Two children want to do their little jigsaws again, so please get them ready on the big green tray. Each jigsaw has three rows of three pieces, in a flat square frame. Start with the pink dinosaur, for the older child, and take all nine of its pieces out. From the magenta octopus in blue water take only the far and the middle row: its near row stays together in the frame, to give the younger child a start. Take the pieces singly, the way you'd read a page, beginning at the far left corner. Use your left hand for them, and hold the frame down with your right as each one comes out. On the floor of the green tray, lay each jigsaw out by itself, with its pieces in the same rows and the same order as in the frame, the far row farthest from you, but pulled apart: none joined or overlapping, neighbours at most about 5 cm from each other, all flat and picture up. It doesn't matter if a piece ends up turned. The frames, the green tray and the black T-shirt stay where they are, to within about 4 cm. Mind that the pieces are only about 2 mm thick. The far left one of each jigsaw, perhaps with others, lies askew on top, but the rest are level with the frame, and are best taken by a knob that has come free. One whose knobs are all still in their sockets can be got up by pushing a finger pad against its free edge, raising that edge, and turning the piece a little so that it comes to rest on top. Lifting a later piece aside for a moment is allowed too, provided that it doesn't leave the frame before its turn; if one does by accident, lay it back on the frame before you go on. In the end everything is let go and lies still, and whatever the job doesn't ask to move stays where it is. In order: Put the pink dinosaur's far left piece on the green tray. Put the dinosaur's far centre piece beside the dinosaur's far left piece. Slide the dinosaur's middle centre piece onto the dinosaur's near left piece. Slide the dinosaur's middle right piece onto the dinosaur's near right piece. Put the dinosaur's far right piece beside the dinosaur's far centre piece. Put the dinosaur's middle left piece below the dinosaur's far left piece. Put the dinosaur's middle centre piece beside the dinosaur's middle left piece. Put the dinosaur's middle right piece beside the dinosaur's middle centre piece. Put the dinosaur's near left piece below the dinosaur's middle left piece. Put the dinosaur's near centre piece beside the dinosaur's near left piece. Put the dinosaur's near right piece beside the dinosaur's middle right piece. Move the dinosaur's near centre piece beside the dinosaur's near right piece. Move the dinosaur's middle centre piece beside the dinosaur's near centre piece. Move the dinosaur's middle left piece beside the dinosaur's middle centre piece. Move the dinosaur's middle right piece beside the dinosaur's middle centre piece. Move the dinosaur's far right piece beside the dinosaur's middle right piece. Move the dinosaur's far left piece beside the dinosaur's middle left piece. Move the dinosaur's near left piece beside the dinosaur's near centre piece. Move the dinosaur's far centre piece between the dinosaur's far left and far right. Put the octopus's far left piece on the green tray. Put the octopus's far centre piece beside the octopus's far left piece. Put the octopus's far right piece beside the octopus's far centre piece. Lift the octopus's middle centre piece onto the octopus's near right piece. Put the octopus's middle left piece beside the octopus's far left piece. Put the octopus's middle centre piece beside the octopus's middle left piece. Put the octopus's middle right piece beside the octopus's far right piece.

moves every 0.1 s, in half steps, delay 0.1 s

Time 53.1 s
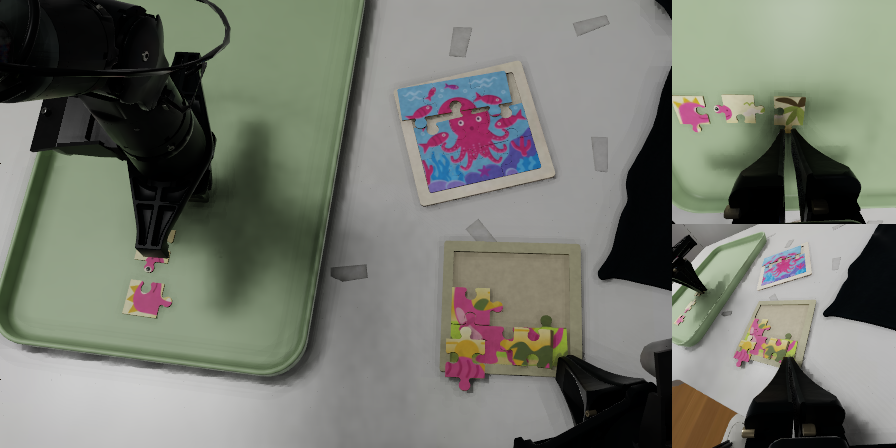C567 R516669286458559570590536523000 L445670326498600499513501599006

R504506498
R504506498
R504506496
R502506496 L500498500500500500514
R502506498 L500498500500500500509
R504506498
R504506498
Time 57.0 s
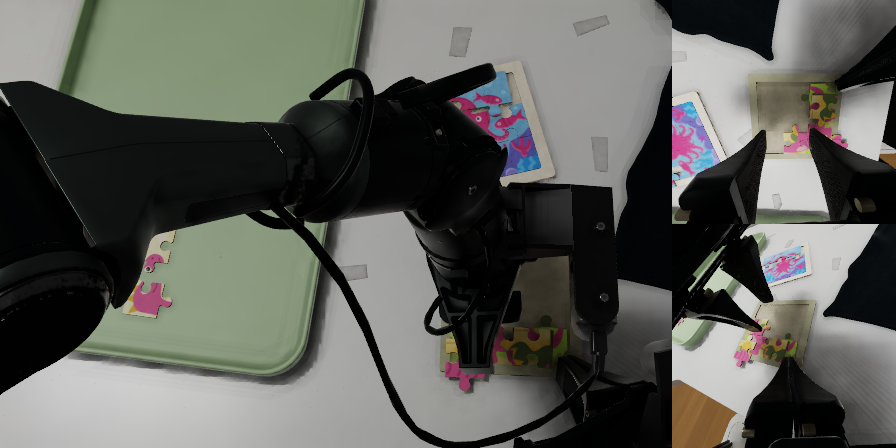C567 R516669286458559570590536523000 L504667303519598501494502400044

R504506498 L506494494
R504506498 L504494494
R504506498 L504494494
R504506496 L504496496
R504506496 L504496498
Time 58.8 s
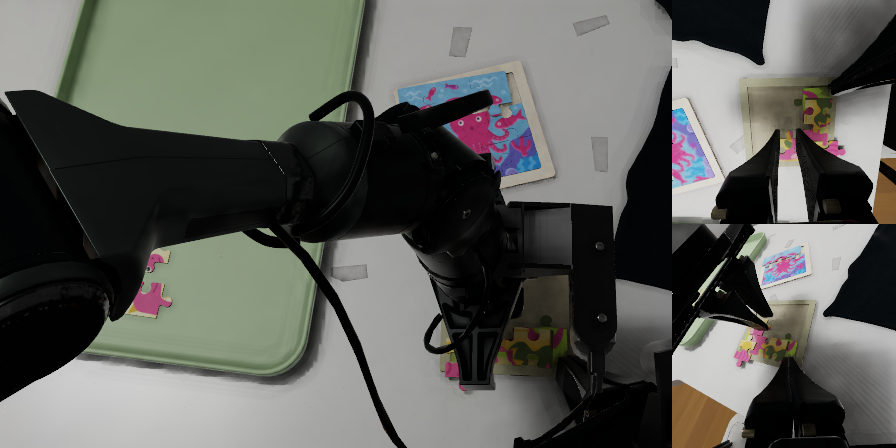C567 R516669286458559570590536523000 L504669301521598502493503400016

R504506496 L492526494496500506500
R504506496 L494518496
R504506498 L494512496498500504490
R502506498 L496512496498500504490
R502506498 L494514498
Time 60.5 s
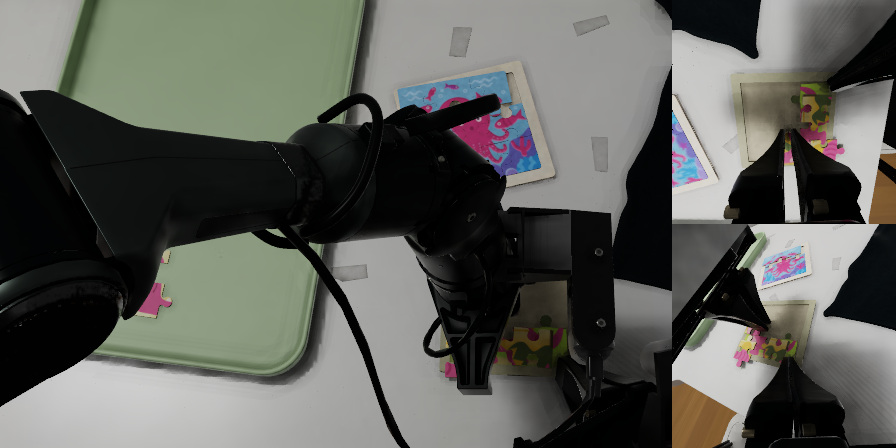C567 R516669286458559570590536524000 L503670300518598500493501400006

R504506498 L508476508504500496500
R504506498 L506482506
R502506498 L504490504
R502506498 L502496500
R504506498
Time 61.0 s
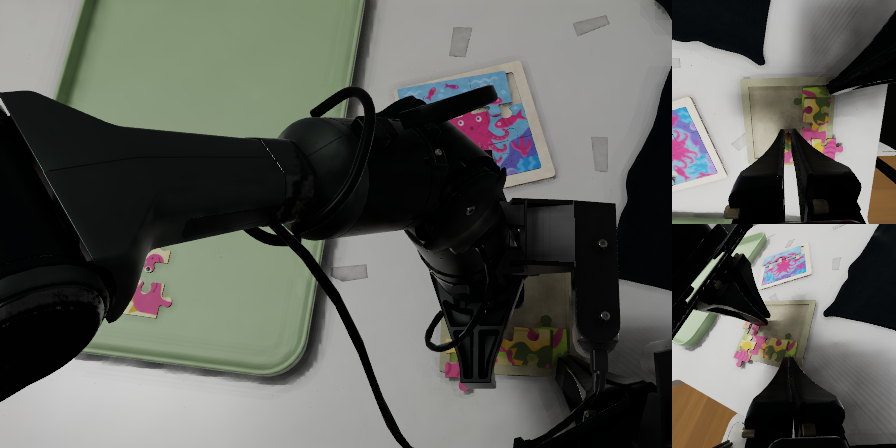C567 R516669286458559570590536524000 L504667301520598501493503400006

R504506496
R504506496
R504506498
R502506498 L486488503500486500500
R502506498 L472478503500472500500
R504506498 L436472507500450500500
R504506498 L406474511498432500500
R504506498 L377480516498422502500
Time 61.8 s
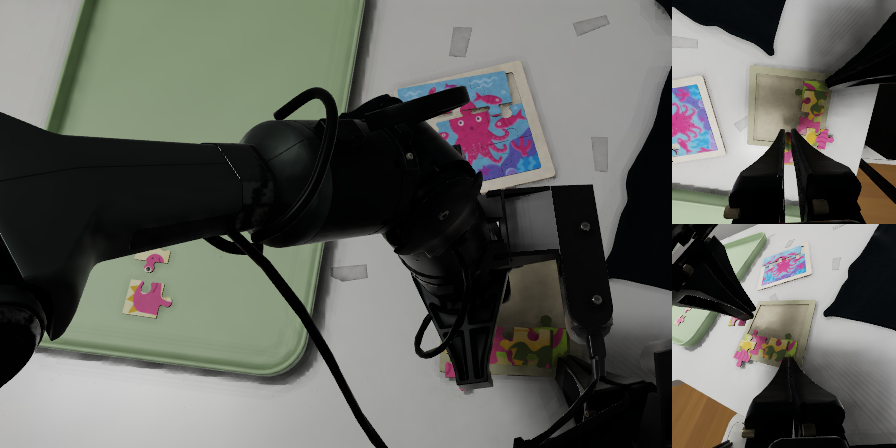C567 R516669286458559570590536524000 L497662301519598506515503401006

R504506496 L363484523500416500500
R502506496 L355492525502416500500
R502506498 L353500523502418498500
R504506498 L355514523502418498500
R504506498 L355522521502418498500
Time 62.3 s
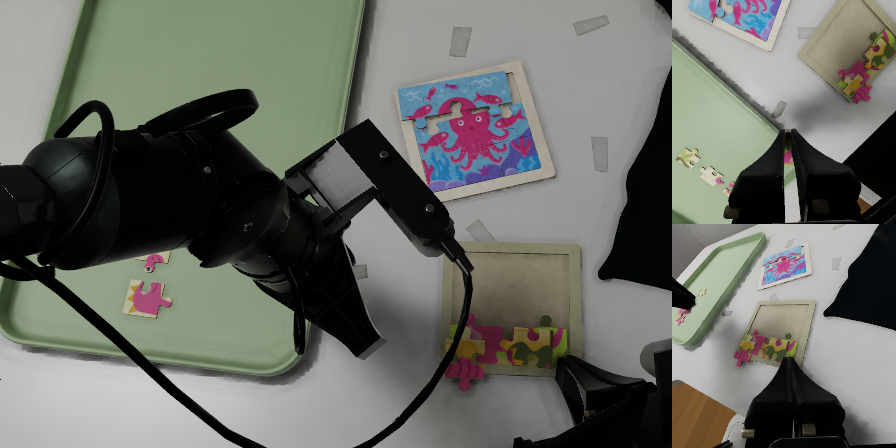C567 R516669286458559570590536524000 L467659304511598515568504426006

R504506498 L373536518502418498500
R504506498 L389544516502420500500
R504506496 L424546512502428498500
R502506496 L450546506502438498500
R502506498 L474542499500458498500
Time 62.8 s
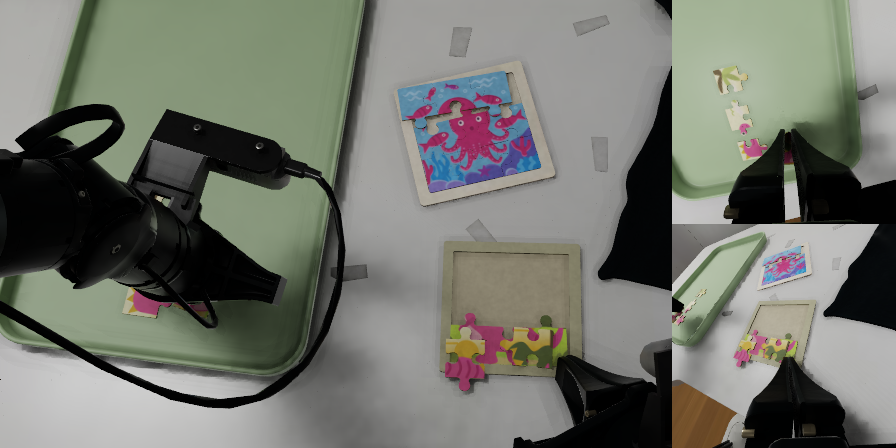C567 R516669286458559570590536524000 L446665307501598521596505473006

R504506498 L486536497498472500500
R504506498 L494524494498486500500
R504506498 L496518492498494500500
R502506498 L498512492
R504506498 L497512488
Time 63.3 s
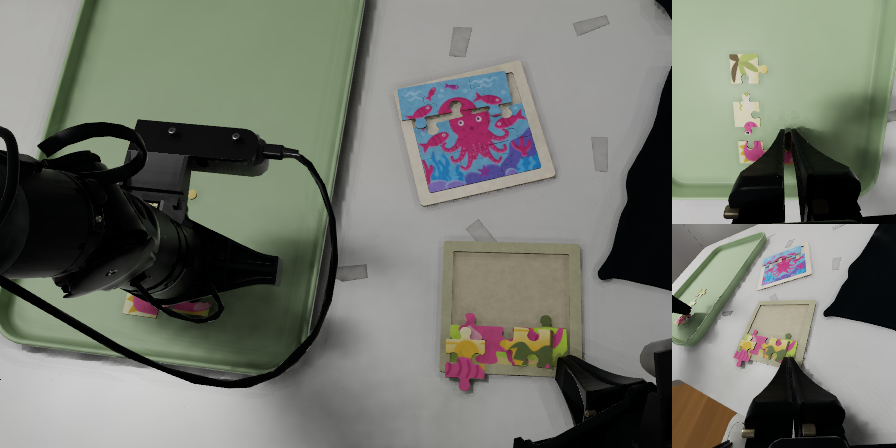C567 R516669286458559570590536524000 L445668308498597523599505485006

R504506496 L497512488
R504506496 L497512488
R502506498 L498510490
R502506498 L500506494
R504506498 L500502496
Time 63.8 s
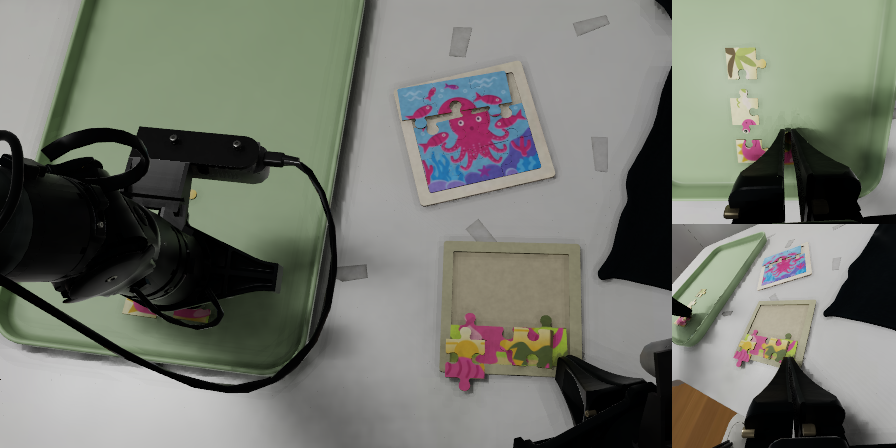C567 R516669286458559570590536524000 L445670307498598521599505484006

R504506498 L500500500
R504506498
R502506496
R502506496
R504506498 L500500500500500500514
R504506498 L500500500500500500509
R504506498
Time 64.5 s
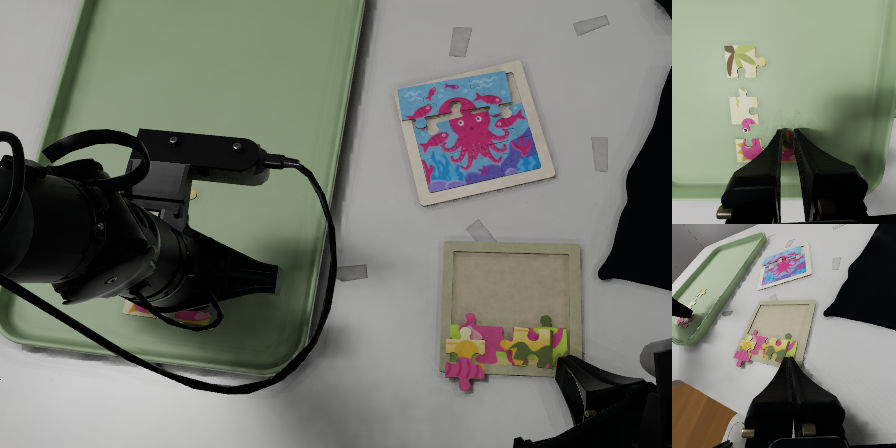C567 R516669286458559570590536524000 L445670307498598521599505484017

R504506498
R504506496
R504506496
R504506498
R502506498 L506482500496498498500
R502506498 L514464497494498498500
R504506498 L552446497490496498530
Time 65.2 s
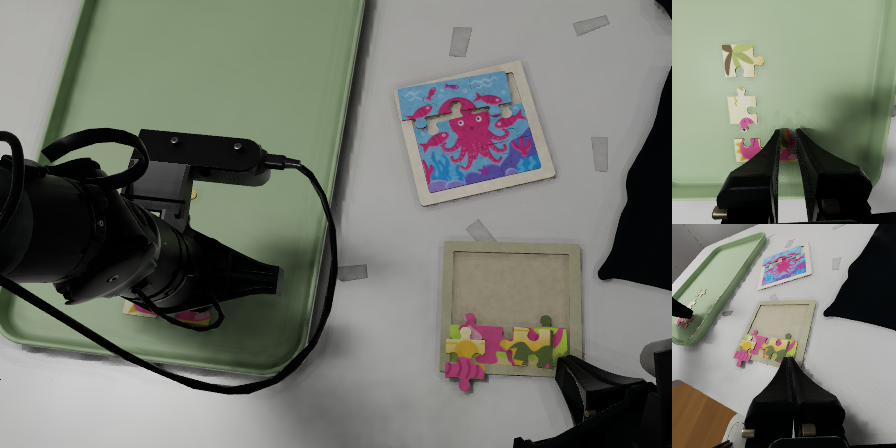C567 R516669286458559570590536524000 L446668306499598520599504484015

R504506498 L584436492486492499530
R504506496 L629444486482490501516
R502506496 L655454478480488503500
R502506498 L669476470478486505500
R504506498 L670494462476486507500
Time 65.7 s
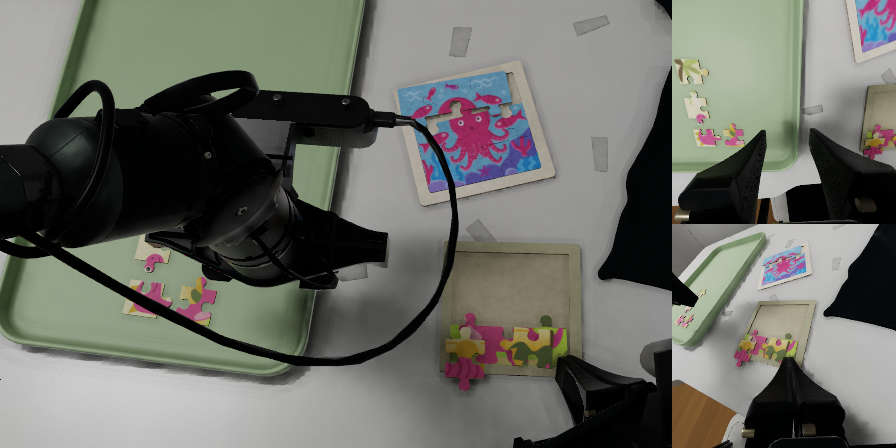C567 R516669286458559570590536524000 L472659305498600509599503487045

R504506498 L646510461478488507500
R504506498 L624518460482488507500
R504506498 L582522466488490503500
R504506496 L555522469494492498500
R502506496 L527518479500494494500
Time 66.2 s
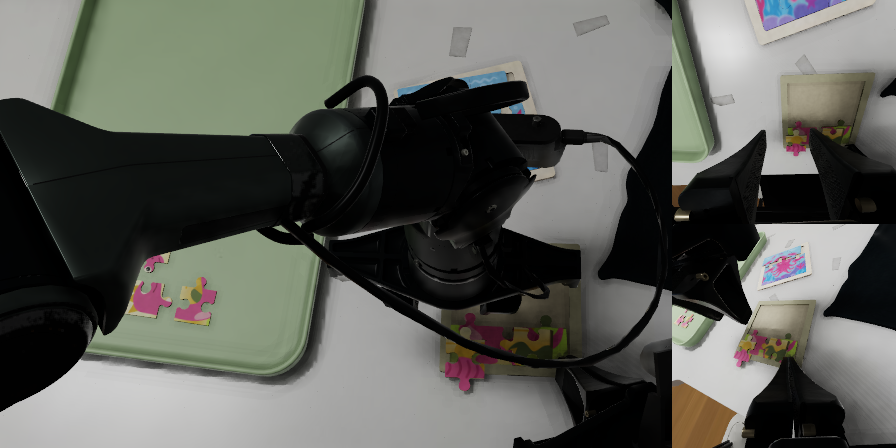C567 R516669286458559570590536524000 L496664297494600499599506491045

R502506498 L517512485503496490500
R504506498 L512506493503496490500
R504506498 L506500496502496494500
R504506498 L506494500
R502506498 L506492500
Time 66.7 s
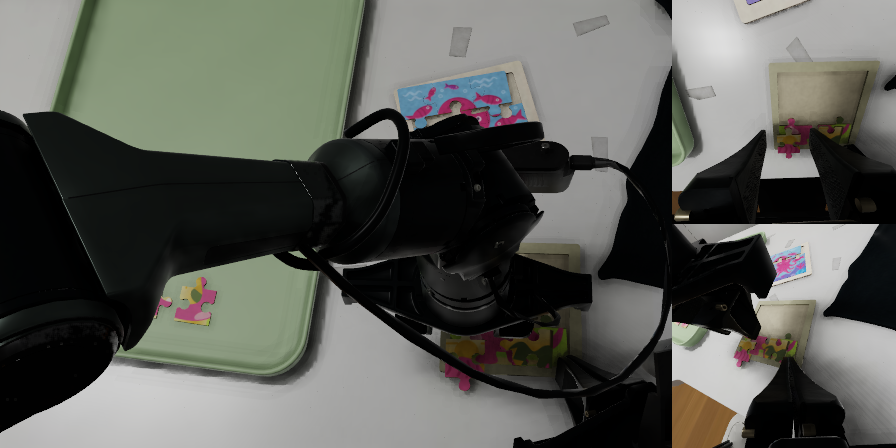C567 R516669286458559570590536524000 L497667295497600499600503492045

R504506496 L506492500
R504506496 L506492500
R504506498 L504492500
R502506498 L504492500
R502506498 L502494500
R504506498
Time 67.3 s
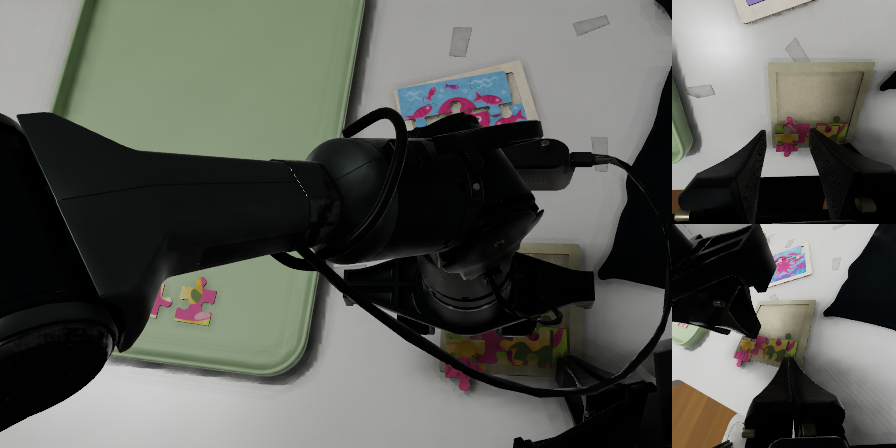C567 R516669286458559570590536524000 L498666295498600500600502494045

R504506498
R504506498
R504506496
R504506496 L500508498500500500471
R504506498 L498514496500500500471
R502506498 L498518496500500500485
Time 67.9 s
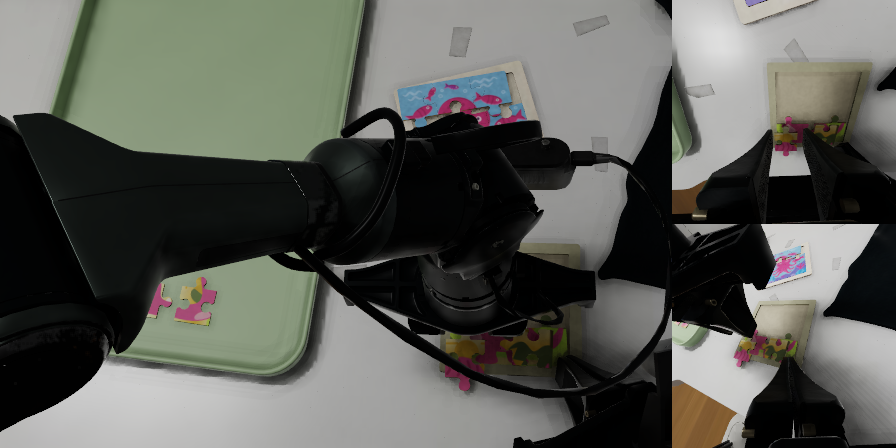C567 R516669286458559570590536524000 L498666295499600500600501494017

R502506498 L498522496
R502506498 L498526496
R504506498 L496530496
R504506496 L492532494
R504506496 L490530495496500506500
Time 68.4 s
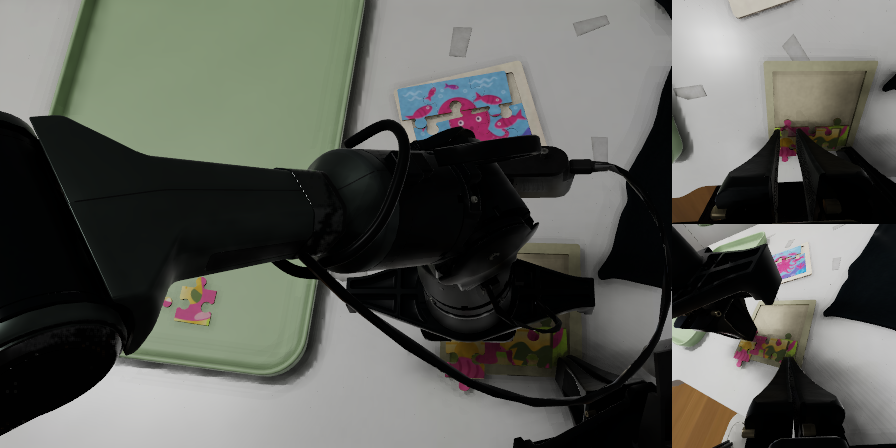C567 R516669286458559570590536524000 L498669295500600500600500494016

R504506498 L492524494496500506500
R504506498 L494516496
R504506498 L494514496498500504490
R504506498 L494514496498502504490
R504506498 L494514496
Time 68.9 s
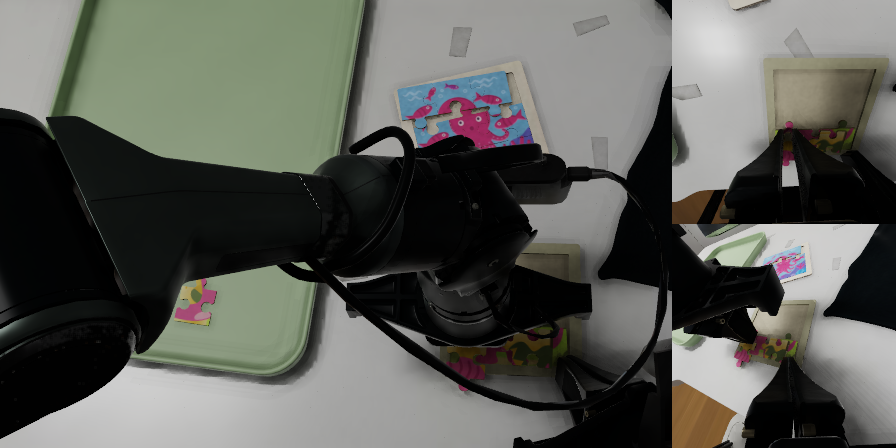C567 R516669286458559570590536524000 L498670294500600500600500494006

R504506496 L492514496498500506500
R502506496 L492514496
R502506498 L494512498
R502506498 L496500500500500502506
R504506498 L500488502
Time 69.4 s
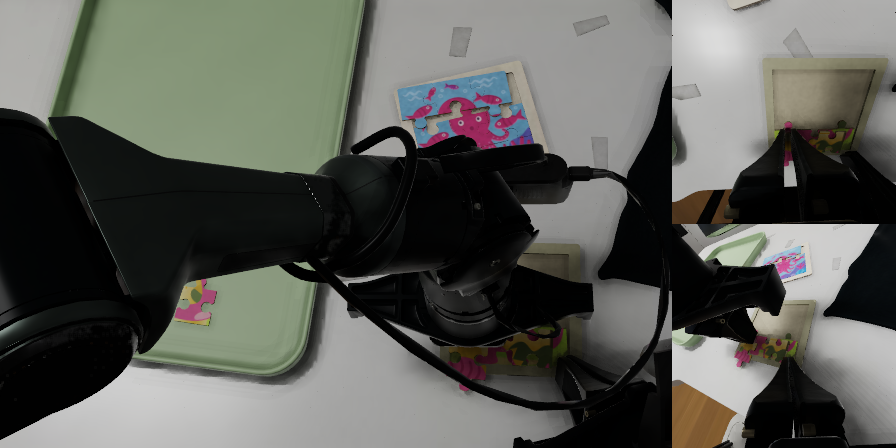C567 R516669286458559570590536524000 L498670294499600500600501494006

R504506498 L500480502
R504506498 L500470502
R504506498 L502472504
R504506496 L506476506
R504506496 L510478505504502494500
R504506498 L510480507504502494500
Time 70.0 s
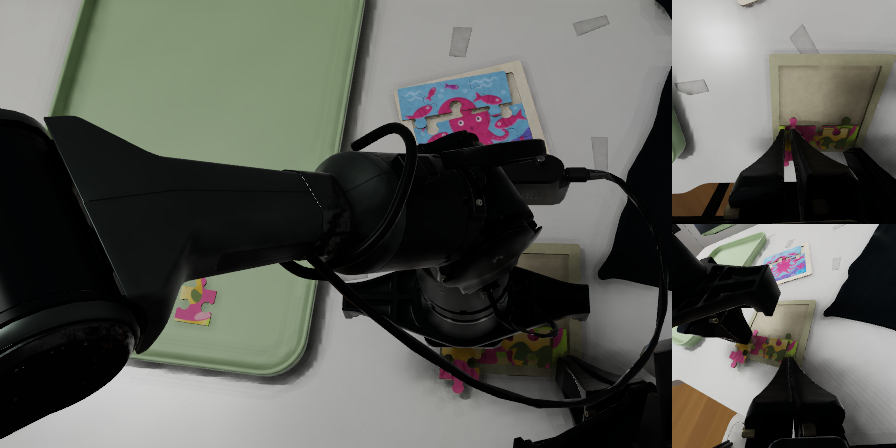C567 R516669286458559570590536524000 L497669294497600499600503494006

R504506498 L510480507504502494500
R502506498 L508482506504502496500
R502506498 L508486506
R504506498 L506490504
R504506498 L504494502
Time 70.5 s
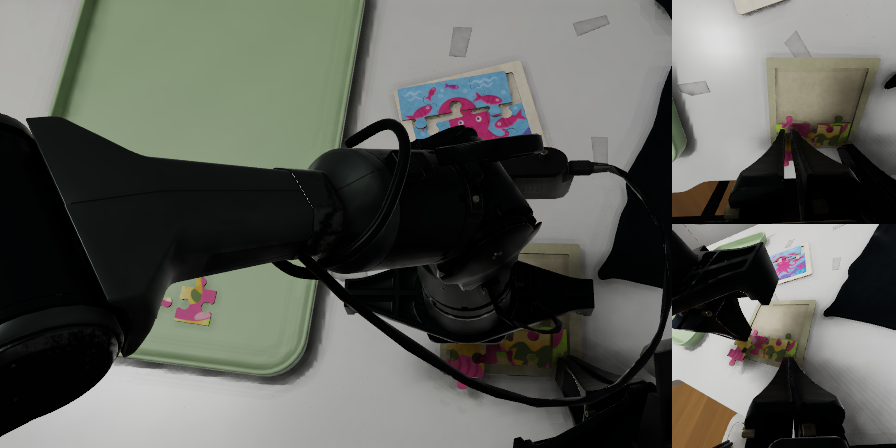C567 R516669286458559570590536524000 L498667294499600500600501494006

R504506496
R504506496
R504506498
R502506498
R502506498 L484490505500486500500
R504506498 L472478509500472500500
R504506498 L437472521498446500500
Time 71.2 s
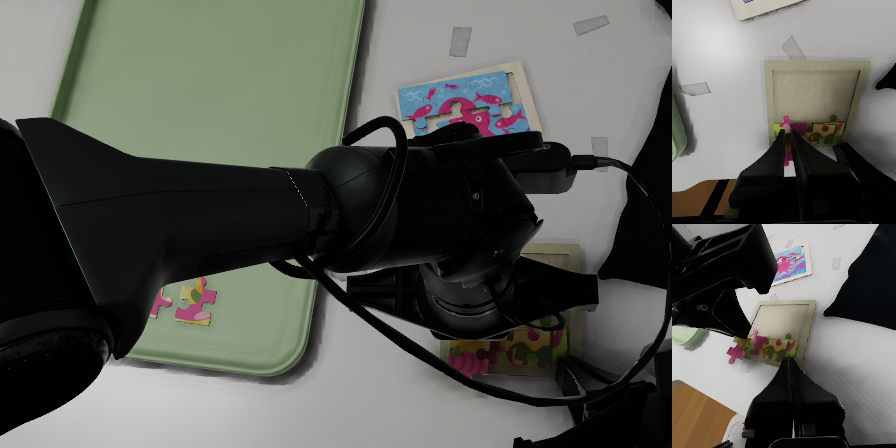C567 R516669286458559570590536524000 L498665295500600501600500498006

R504506498 L407472529498426502500
R504506498 L378478536496414502500
R504506496 L362484541496412502500
R504506496 L354496545498412502500
R504506498 L354504545498412500500
